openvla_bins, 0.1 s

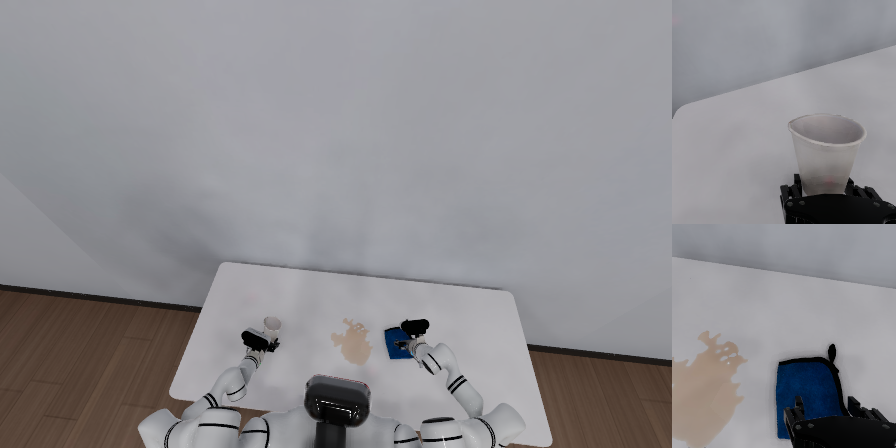R 275 464 1237, -6 20 98, 100 -6 7, 59. L -267 456 1252, 10 -7 99, 92 38 -7, 53. Camera 1322, 2 -64 -77

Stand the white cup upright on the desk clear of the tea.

128 128 128 128 128 128 255 128 128 129 140 134 121 224
